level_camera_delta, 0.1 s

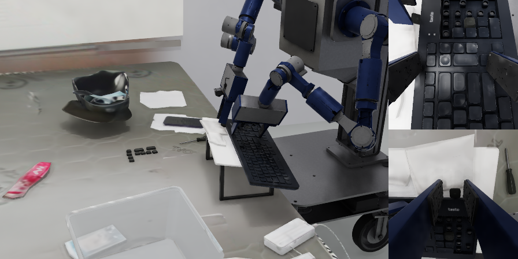R 95 739 1723, -27 96 -7, -12 3 99, 27. L 174 756 1650, -21 81 55, 98 17 13, 86. Camera 914, 0 41 91, 100 0 0

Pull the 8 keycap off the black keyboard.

R501504500501500500501 L501501499499499498500
